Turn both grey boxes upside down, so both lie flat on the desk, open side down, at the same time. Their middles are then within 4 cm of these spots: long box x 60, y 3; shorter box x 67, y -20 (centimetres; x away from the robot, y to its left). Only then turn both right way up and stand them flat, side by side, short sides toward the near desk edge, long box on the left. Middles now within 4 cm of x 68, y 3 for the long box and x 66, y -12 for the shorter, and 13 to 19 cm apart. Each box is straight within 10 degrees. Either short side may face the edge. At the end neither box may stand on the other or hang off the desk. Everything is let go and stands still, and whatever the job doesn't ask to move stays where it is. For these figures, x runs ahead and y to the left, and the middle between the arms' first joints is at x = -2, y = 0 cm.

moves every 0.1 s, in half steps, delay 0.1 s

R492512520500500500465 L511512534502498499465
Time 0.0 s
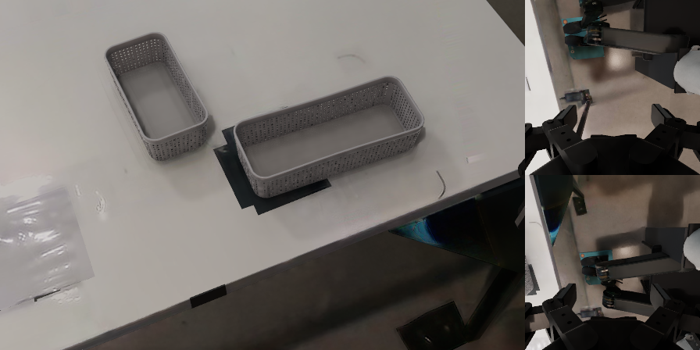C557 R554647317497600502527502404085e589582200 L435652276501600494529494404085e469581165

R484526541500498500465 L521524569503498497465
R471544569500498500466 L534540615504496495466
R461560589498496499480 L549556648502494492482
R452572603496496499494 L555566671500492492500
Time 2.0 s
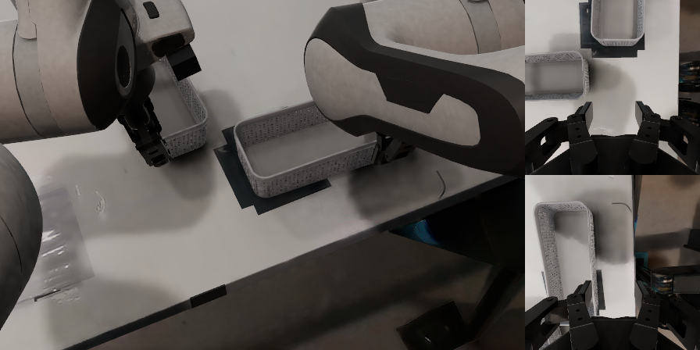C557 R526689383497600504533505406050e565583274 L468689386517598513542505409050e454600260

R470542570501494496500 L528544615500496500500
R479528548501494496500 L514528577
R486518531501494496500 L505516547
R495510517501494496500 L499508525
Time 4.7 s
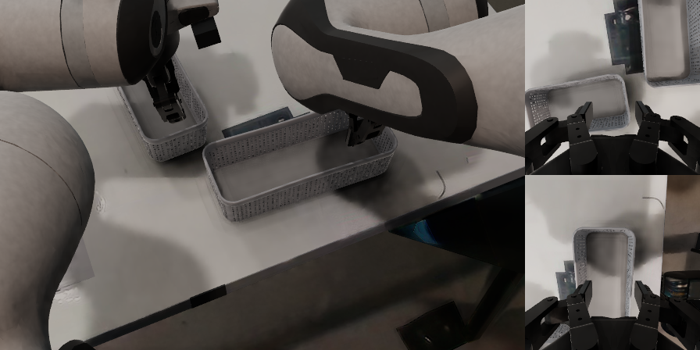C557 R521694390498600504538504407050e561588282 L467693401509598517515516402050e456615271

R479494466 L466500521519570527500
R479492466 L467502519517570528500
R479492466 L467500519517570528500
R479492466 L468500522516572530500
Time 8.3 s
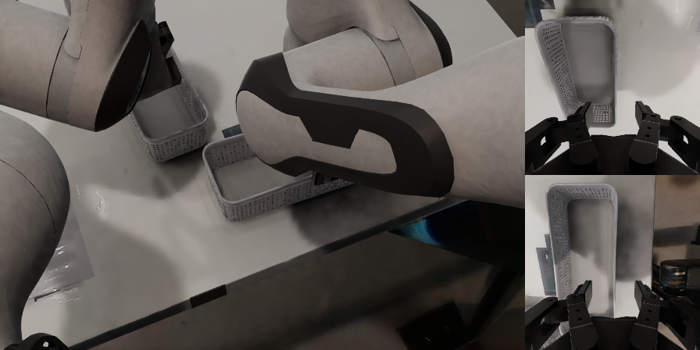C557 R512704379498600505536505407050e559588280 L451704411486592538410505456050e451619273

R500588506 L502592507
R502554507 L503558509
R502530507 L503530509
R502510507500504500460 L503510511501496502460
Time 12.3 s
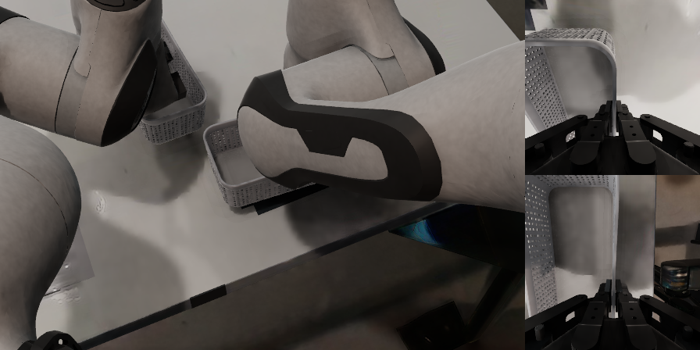C557 R512704379498600504534504406004e559588281 L451704412485591538411505454004e452620273

R476502503502478501496 L499472502
R454502499501456498496 L499444502
R435502495501438498496 L475414494500502500496
R423504493499430498496 L449396483498504501496
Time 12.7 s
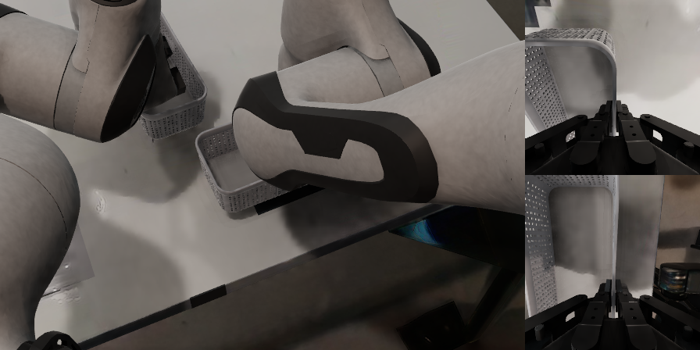C557 R506703378497600504553505415004e558588281 L450697413486591539411506455004e451617272

R424506496499426498496 L402420464496508501496
R430510498497426495496 L367452450496510501496
R435510501498426493496 L346486437496512501496
R436510504500426494496 L341508431496514499496
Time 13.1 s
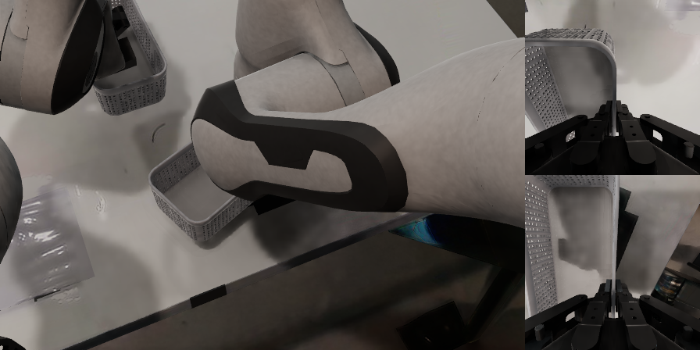C557 R495703375494600503577506436004e556590282 L434687409487591540409505459004e445612268

R436510504500424494496 L351514434496514499496
R438508504500424492496 L362510438498514499496
R438508504500424492496 L390504448498512499496
R438508506502424494496 L413500457501512498496
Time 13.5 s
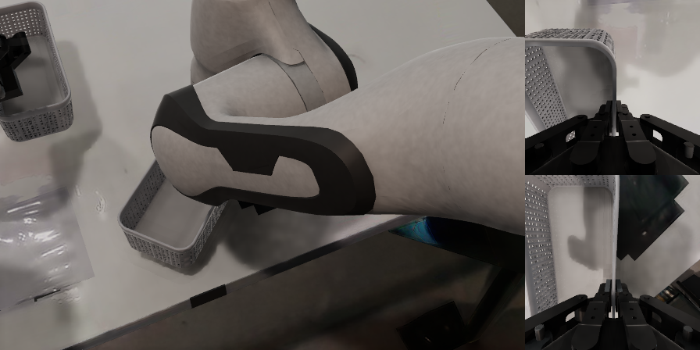C557 R483703373493600500596507474004e553593285 L406689400490591540406504466004e433608262

R439510507502424494496 L439500467501510498496
R439512507502424494496 L456500474500508500496
R447524509502426494496 L479500481
R450536512502426494496 L497500489
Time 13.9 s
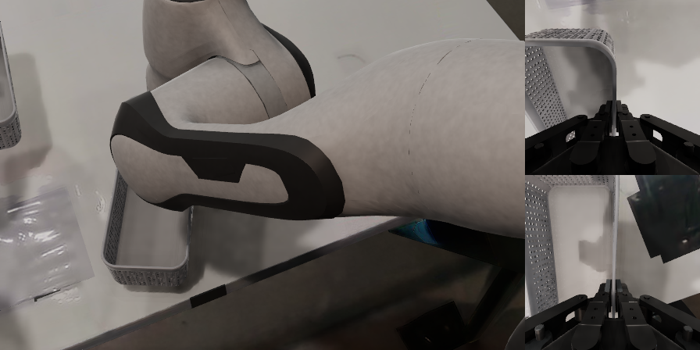C557 R473705370493600499599507512004e550597288 L398689397491591540405504470004e429607259

R472548517502448494496 L509500492
R488554519502468494496 L510500495
R502548521502484494496 L506500493
R506538523504490495496 L504500493
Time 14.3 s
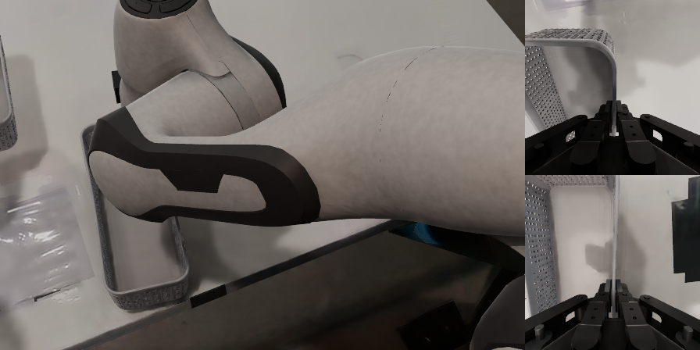C557 R469711370494600497596507527004e548601291 L399689397492591540405505471004e428607259

R503524524505494497496 L502500494
R503512524505494497496 L502500494
R506506523505494497526
R506504523505494497526
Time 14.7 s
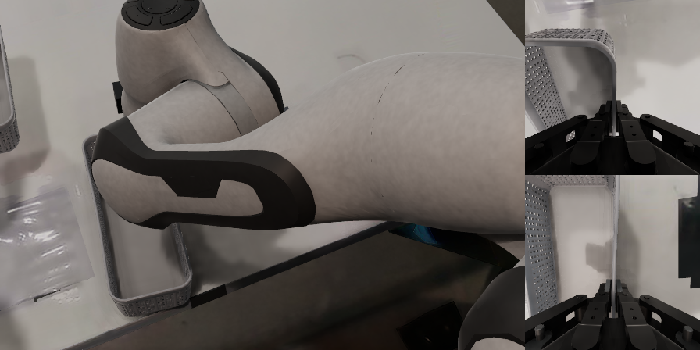C557 R469713370494600496596507528010e548602292 L399689396492591540404504471004e429606259

R506504523505496497526
R506506521505496497515
R505508518
R503508511
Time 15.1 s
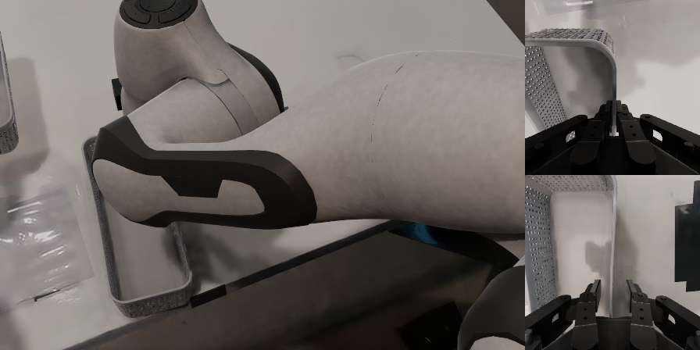C557 R470713372495600498595505529030e548603293 L399689396492591540405504471004e429606258

R500506506
R498504501
hold
R499498498
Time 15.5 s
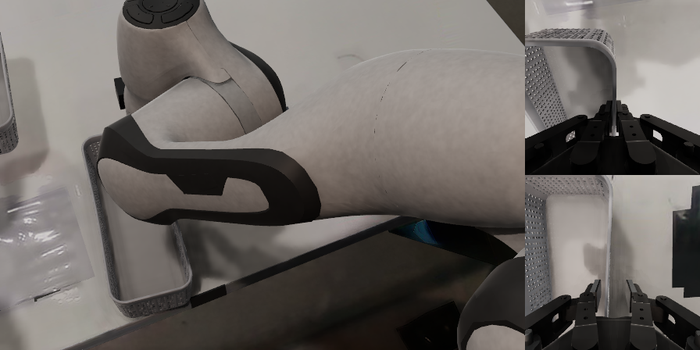C557 R470714373495600498595505530030e548604294 L399689396492591540405504471004e429606258

R499496498
hold
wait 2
R502462499 L532500499
R502424499 L563500498
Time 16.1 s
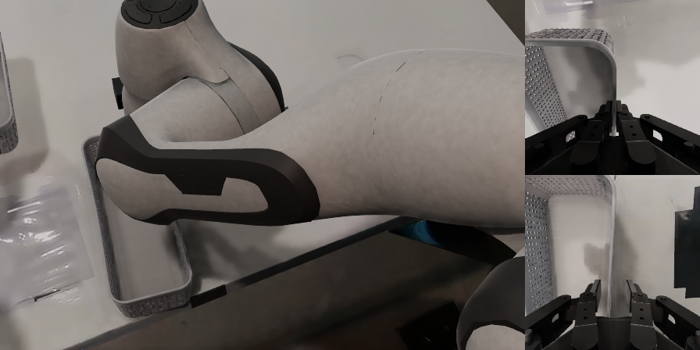C557 R469713373494600499595506530030e549603293 L400689396492591540404505471004e430605258

R518380501497500510500 L611500493
R536346498492500520500 L646498487
R587364503485500529500 L668496482
R631396508483498535500 L672494476
